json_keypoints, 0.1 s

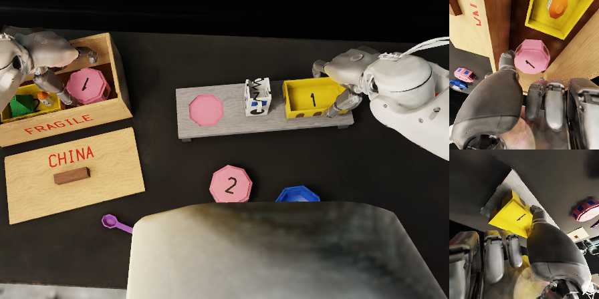R 532 -164 67, 1 2 -100, -99 -15 -1, 74, tips -64 -48 202, -65 -137 202, -28 -75 100, -8 -78 93, 10 -86 82. L 530 376 76, 0 -1 -100, 98 -19 0, 89, tips -59 47 197, -60 152 197, -26 77 97, -6 79 93, 13 86 84. Camera 175 37 783, 30 2 -96, 6 -100 0
{"right": {"points": [530.8, -166.2, 187.1, 578.0, -157.1, 67.6, 485.3, -171.2, 66.7], "thumb": [-64.2, -48.0, 202.2], "index": [-64.7, -137.2, 202.3], "middle": [-28.3, -74.8, 99.6], "ring": [-8.3, -77.8, 93.4], "little": [9.9, -85.7, 81.7]}, "left": {"points": [529.8, 376.5, 196.0, 583.0, 365.3, 76.0, 476.3, 386.5, 76.0], "thumb": [-59.1, 47.2, 197.3], "index": [-60.2, 151.7, 196.9], "middle": [-26.0, 77.3, 97.3], "ring": [-5.5, 79.4, 93.1], "little": [13.1, 86.4, 83.8]}}

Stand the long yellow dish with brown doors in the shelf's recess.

{"right": {"points": [531.0, -166.0, 182.9, 557.0, -160.2, 63.1, 506.4, -168.0, 62.7]}, "left": {"points": [529.7, 376.7, 196.0, 584.4, 365.0, 76.1, 475.0, 386.8, 76.0], "thumb": [-59.1, 47.4, 197.3], "index": [-60.2, 151.5, 197.0]}}
